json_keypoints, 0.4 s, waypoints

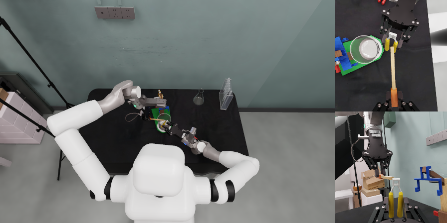R 410 -9 208, 43 83 36, 90 -43 -7, 27. L 420 91 265, -3 -26 -96, -100 8 1, 11. Camera -128 -15 1243, 52 0 -85, 2 -100 2
{"right": {"points": [358.8, -108.3, 165.7, 389.3, 1.4, 210.1, 431.2, -18.8, 206.7]}, "left": {"points": [423.7, 122.6, 380.2, 405.1, 92.1, 264.6, 435.6, 89.6, 264.4]}}

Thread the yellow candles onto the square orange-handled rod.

{"right": {"points": [359.1, -103.8, 166.9, 401.7, -0.1, 211.0, 419.6, -8.8, 209.5]}, "left": {"points": [423.2, 122.0, 379.9, 410.1, 91.2, 264.3, 430.0, 89.6, 264.2]}}
